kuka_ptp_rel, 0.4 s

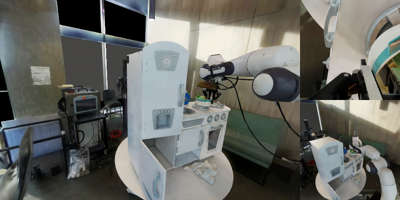R joints -16 29 -7 -66 -9 108 56, 696 -317 521, 14 -27 -95, 97 24 8, 24. Camera 44 492 747, 88 -40 -24, -41 -91 3

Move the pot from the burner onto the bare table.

PTP_REL {A1 -0.18, A2 -0.22, A3 0.09, A4 -0.33, A5 0.37, A6 0.37, A7 -0.37}
GRIP(0.0)
